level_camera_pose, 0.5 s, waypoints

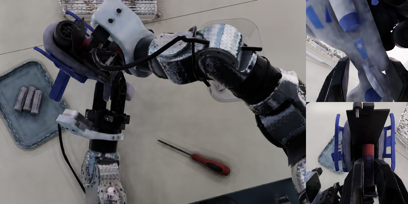R -89 522 273, -75 55 37, 50 11 86, 13. L -73 585 254, 11 -34 93, 67 -67 -32, 40. Camera 700, 0 94 33, 100 0 0
R478630318425555537550511586013 L482646314511466593567433468040

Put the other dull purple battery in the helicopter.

R477632318425556536550511586000 L482646314511466593567433468000
